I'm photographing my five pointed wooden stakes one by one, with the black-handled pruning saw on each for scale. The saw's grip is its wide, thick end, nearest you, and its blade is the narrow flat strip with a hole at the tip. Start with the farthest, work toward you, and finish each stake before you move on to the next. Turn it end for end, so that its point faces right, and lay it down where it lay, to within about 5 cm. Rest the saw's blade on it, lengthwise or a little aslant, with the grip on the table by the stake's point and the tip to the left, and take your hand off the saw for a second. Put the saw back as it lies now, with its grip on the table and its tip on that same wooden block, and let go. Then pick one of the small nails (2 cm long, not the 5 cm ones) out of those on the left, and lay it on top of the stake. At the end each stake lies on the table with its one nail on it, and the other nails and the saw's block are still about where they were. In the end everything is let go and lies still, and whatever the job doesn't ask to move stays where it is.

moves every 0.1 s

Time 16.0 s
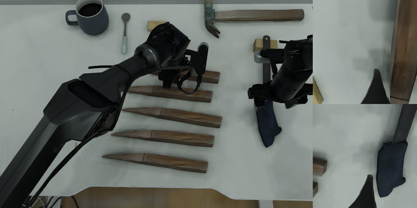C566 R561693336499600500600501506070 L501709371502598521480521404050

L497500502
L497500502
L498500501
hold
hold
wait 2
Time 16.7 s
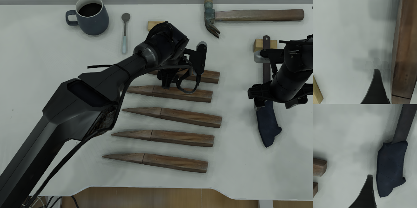C566 R561693336499600500600501506070 L500709372502598521481521404050

L500500500500500499460
L500500500500500499460
L501499501500500499466
L501498501501500499474
L501498501501500500474
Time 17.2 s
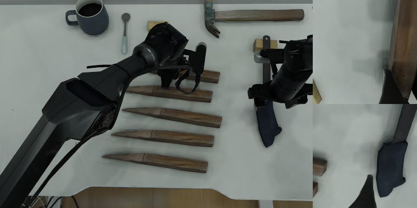C566 R561693336499600500600501506070 L500709371502598521481521404028

L501499501500500500474
L501494501
L501489501
L497477495499495500490
L495463492499490499490
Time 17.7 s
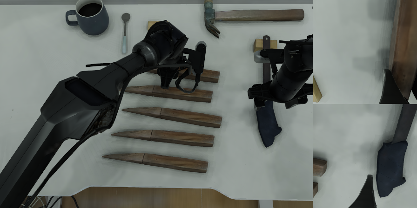C566 R561693336499600500600501506070 L499708371501598520481520404027

L491463487497474498490
L488471483496460497490
L486485479494447497490
L485495476492441496490
L486499479493437495490
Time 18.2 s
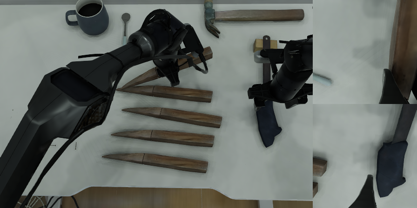C566 R561693336499600500600501506070 L495698365496599513543513411027

L488498482494436495490
L491497486495435493490
L492496490496435493490
L494496494496434492490
L495497496497434492490
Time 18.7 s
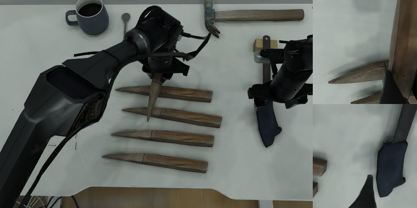C566 R561693336499600500600501506070 L491698361497600504597504478027

L498496500498435492490
L501496503499435491490
L504496507500435491490
L506495511501435491490
R500503500 L508498515503435491490
